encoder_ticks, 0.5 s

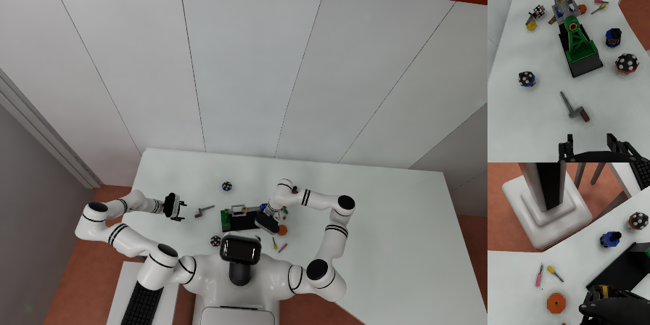R joints 68 81 42 94 85 -80 101, 276 -86 159, -5 12 -99, 46 88 8, 17. L joints -36 -49 -13 -84 -155 26 -50, 322 299 108, 26 -42 -87, -95 5 -30, 56. Camera -161 6 1423, 51 2 -86, 8 -100 3
2826,2974,2525,3123,3013,1140,3193,17,1633,1489,1899,1094,282,2339,1481,56

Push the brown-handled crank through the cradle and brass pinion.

2924,3044,2563,3041,3038,1123,3449,0,1661,1375,1872,1261,192,2435,1390,57
